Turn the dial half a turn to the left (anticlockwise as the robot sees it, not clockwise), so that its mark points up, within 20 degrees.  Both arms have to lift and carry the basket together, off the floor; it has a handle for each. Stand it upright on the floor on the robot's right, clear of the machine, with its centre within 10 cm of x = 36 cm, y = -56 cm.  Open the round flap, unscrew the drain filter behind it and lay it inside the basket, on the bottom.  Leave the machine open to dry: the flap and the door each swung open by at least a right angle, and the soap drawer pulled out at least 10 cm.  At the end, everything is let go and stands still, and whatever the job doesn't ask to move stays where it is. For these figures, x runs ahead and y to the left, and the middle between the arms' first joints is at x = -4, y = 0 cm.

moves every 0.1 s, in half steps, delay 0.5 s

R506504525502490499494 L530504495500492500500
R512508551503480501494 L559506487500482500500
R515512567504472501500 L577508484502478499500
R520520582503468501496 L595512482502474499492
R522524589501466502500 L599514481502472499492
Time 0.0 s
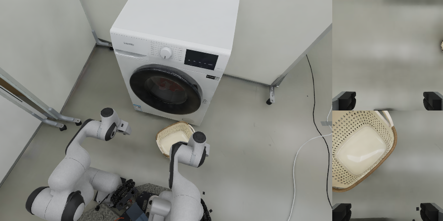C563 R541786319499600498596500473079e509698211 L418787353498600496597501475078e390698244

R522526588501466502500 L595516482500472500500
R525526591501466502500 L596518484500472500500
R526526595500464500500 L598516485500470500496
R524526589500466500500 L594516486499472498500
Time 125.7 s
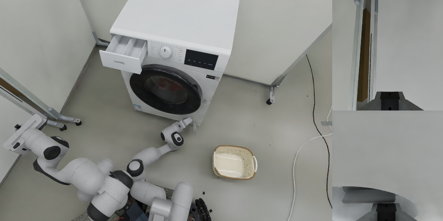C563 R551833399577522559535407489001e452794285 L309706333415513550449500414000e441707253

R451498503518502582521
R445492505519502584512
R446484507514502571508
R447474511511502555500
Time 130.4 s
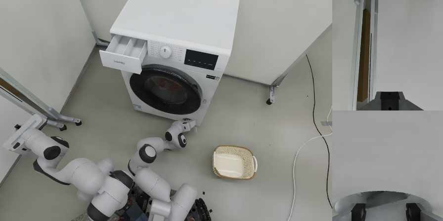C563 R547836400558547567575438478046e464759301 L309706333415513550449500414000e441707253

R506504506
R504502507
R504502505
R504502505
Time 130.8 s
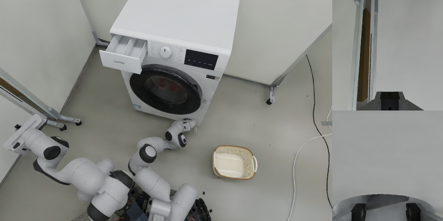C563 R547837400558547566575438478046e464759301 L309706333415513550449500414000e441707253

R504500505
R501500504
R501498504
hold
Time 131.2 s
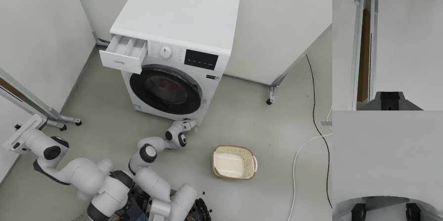C563 R547837400558548566575438478046e465759302 L309706333415513550449500414000e441707253

R501496502
R501496502
R501496502
R501496502
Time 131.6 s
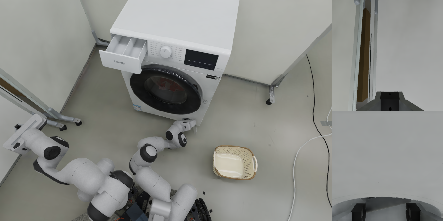C563 R548837401558548566576438478045e465759302 L309706333415513550449500414000e441707253

R501496502
R499494503500500500493
R498494501500500500493
R498494501500500500487
R496498495
R496498493498500501486
R498496492
R498498492498502501486
R498498494500500500488
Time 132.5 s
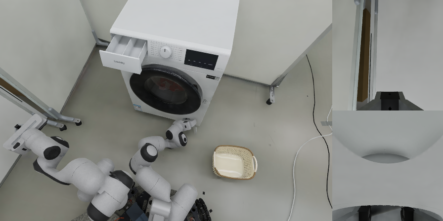C563 R548837402558548566576438478034e466759303 L309706333415513550449500414000e441707253

R499496498500500500489
R502496506502500499491
R502498506500500500494
R502498506502500499495
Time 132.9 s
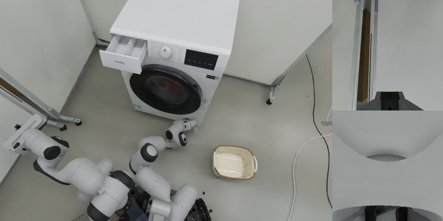C563 R548837401558548566576438479020e466759302 L309706333415513550449500414000e441707253

R502498506502500499495
R502498506
R502498506
R502498506
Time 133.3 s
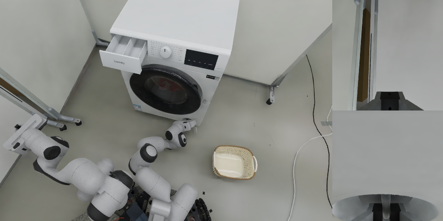C563 R547837400558549565576438479008e465758302 L309706333415513550449500414000e441707253

R502498506
R502498506
R502498506
R502498506
R502498506
R502498506
R502498506
R502498506
R502498506
R499498496
R496498487
R495498477
R491498467
R484498444
R477498423
R473496402
R469496390
R464494388500502506492
R462494388499502509492
R466484402495502518492e495412458
R471476415492502528492
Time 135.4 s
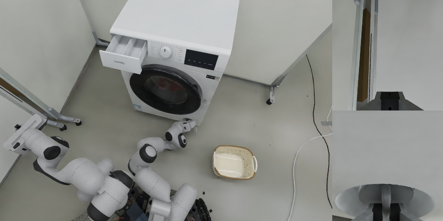C563 R547837397558548565575437479008e464758300 L309706333415513550449500414000e441707253

R475464430485502538492
R478454440480502548492
R483446447476502556492
R484444451473502559492
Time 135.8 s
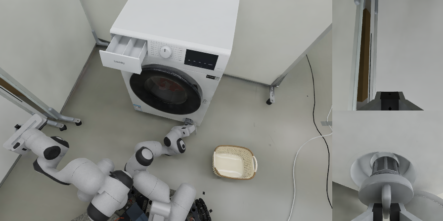C563 R544836387558549565575437480008e461754296 L309706333415513550449500414000e441707253

R478442450471500560492
R470442451471498560492
R468442452475496559492
R468444452477496558492
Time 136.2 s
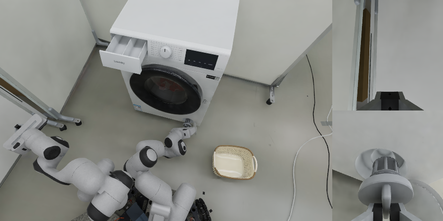C563 R543832381552559561582446483008e467738293 L309706333415513550449500414000e441707253

R470448451479494553492
R468456452483494545492
R466462459488492533492
R475464454488494529492
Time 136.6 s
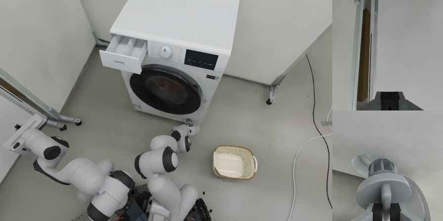C563 R545824379537577551592465486008e490713289 L309706333415513550449500414000e441707253

R471482457490494522492
R477480449488496527492
R497480440489498525492
R516478434492500521492
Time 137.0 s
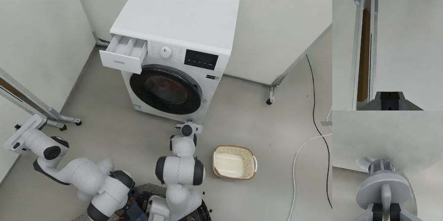C563 R547817376518588543598486487008e515700278 L309706333415513550449500414000e441707253

R530474431497500518492
R536478428500500513492
R537484425501500510492
R539486425502502508492
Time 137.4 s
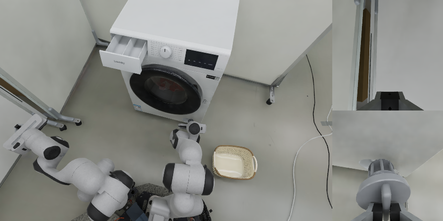C563 R549811373508591540599497487008e523696269 L309706333415513550449500414000e441707253

R516496438501500508492
R516496438501500508492
R518496439502500508492
R530494436502502508492
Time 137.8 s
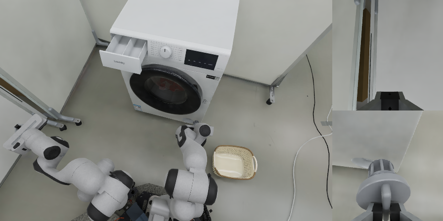C563 R560805367503591540599503485008e525694261 L309706333415513550449500414000e441707253

R516500445502500508492
R517500442501500508492
R519500441501498508492
R526498437500498506492
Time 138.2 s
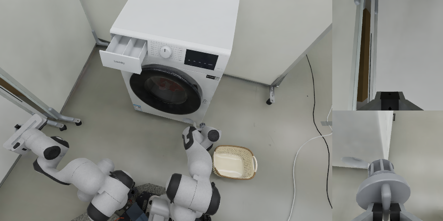C563 R570801360503590543598505482008e526693255 L309706333415513550449500414000e441707253

R511504448500498506492e493498465
R511504444500496506492e493498465
R513508441497494505492
R518508438497492505492
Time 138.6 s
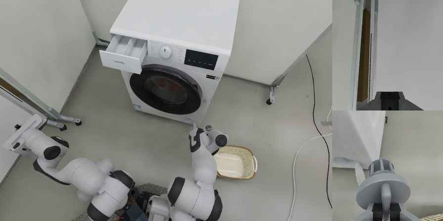C563 R580798354504589545598505480008e527692250 L309706333415513550449500414000e441707253

R522510432495490504492
R525510427493490504492
R525512427492488502492
R527512428490486501492
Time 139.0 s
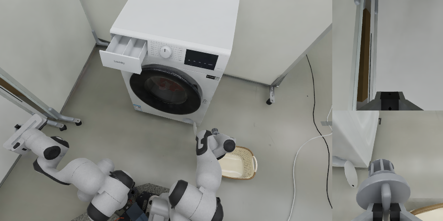C563 R589795347505589546598506479008e528692246 L309706333415513550449500414000e441707253

R528514430490484501492
R527514433490484501492
R529514434488484502492
R530514436488484502492
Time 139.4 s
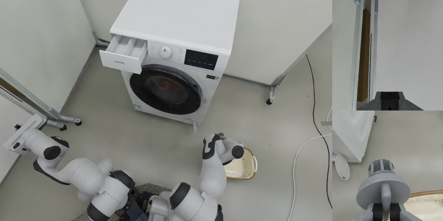C563 R599794337505589545598505480008e528692242 L309706333415513550449500414000e441707253

R525514441488484502492
R511516461490488503492
R505518469492488502492
R499518477492488502492
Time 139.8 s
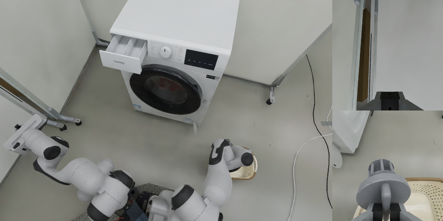C563 R608793326505591542599502484008e528692239 L309706333415513550449500414000e441707253

R498520480490488503492
R496522482490490503492
R494522487491490505492
R491524492491492505492
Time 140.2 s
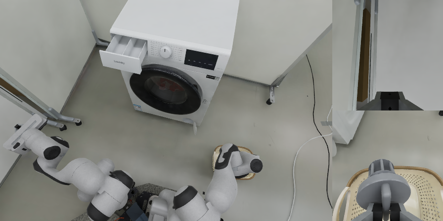C563 R617792316505592539599500488008e529692237 L309706333415513550449500414000e441707253

R490524495491492505492
R491526497491492505492
R489526497491492505492
R489526497491492505492
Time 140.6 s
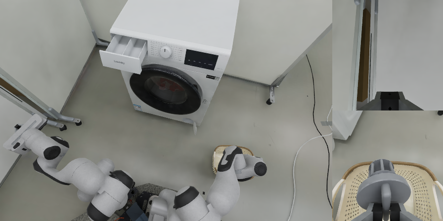C563 R620792311505592538600499490008e529692236 L309706333415513550449500414000e441707253

R484526501493492504492
R481526506493494504492
R478526509493494504492
R476526510493494504492
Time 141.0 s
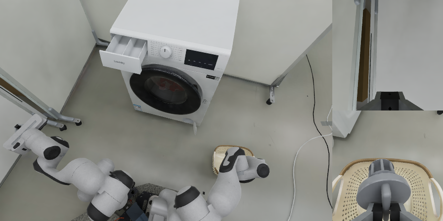C563 R623791309505593537600498492008e529692236 L309706333415513550449500414000e441707253

R476526510493494504492
R476526510494494506492
R476524512495496504492
R481518512497496503492
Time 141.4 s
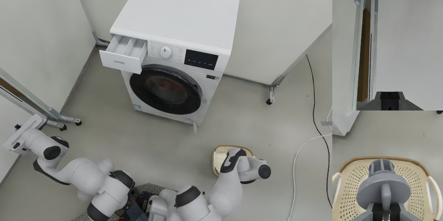C563 R624791307505593537600498492008e530692236 L309706333415513550449500414000e441707253

R485512511
R491504505
R496500501
hold
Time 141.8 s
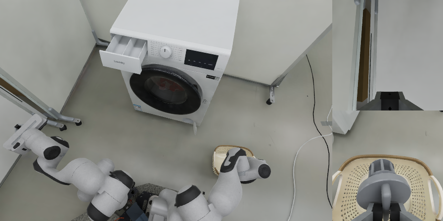C563 R623793307503593535600499494008e530692237 L309706333415513550449500414000e441707253

R499496498
R499496498
R499496498
R499496498
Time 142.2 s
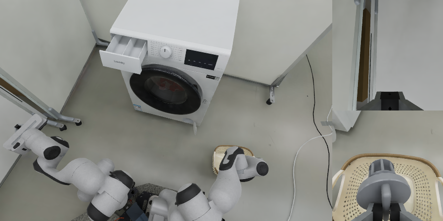C563 R621795309501594534600500496008e531692239 L309706333415513550449500414000e441707253

R499496498
hold
hold
hold
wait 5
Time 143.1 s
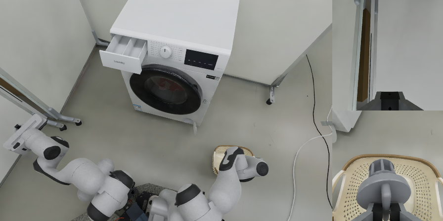C563 R621795309501594534600500496008e530692238 L309706333415513550449500414000e441707253

hold
R504530499500502500492
R508560498500506500492
R510572499
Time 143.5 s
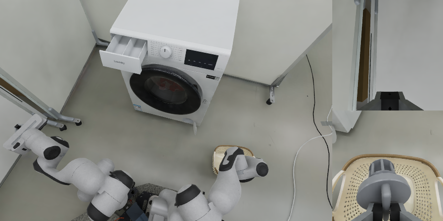C563 R621795308502594535600500495008e530692238 L309706333415513550449500414000e441707253

R513592500497504499492
R516600503496502499492
R517592507
R517596507495500497492
R518598509494500496492
R520584510494498496492
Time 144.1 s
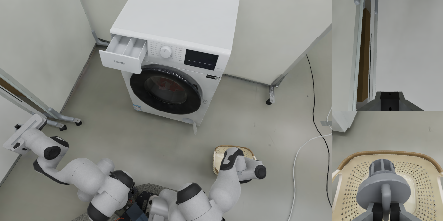C563 R621800307503593536600501491008e532692241 L309706333415513550449500414000e441707253

R519590515494496496492
R519594519495494497492
R519584519497494497492
R520584517495494497492
